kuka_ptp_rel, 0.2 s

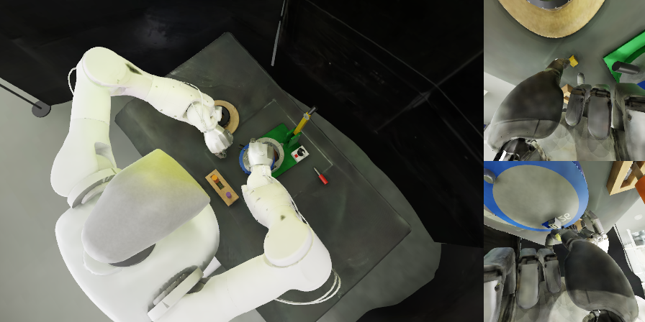R joints 119 -13 -59 106 -65 -40 -22, 423 48 133, 14 36 -92, -91 -33 -26, 0, tips -41 -92 190, -40 -95 190, -27 -77 97, -7 -79 92, 11 -87 82. L joints 105 -49 -45 100 -148 -25 28, 356 154 54, 26 -1 -97, -9 -100 -1, 31, tips -49 73 196, -49 113 195, -27 78 99, -5 79 94, 13 85 84. Camera 222 -158 1119, 14 19 -97, 75 -66 -2

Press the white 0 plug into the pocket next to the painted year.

R: PTP_REL {A1 -0.36, A2 0.33, A3 -0.05, A4 -0.08, A5 -0.17, A6 -0.29, A7 -0.35}
L: GRIP(33.2)
